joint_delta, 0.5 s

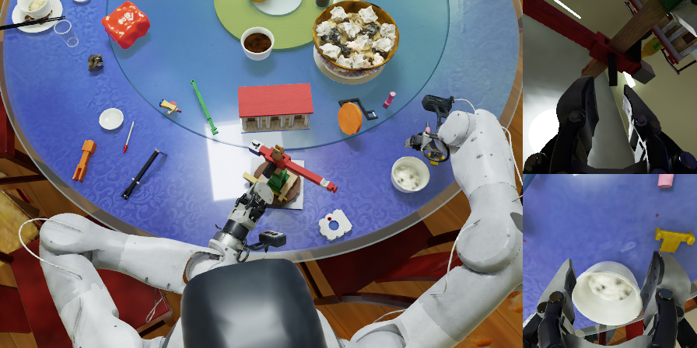R joints -141 53 98 -63 62 -4 51, 547 -449 84, 30 10 -95, -14 -98 -15, 70. L joints 20 -54 19 -132 137 -30 -72, 392 -12 186, 88 -48 1, 34 61 -71, 25. Camera 58 -22 1139, 36 1 -93, 1 -100 -1

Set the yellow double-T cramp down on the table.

R465501475541481514488502 L529508474500523485520501
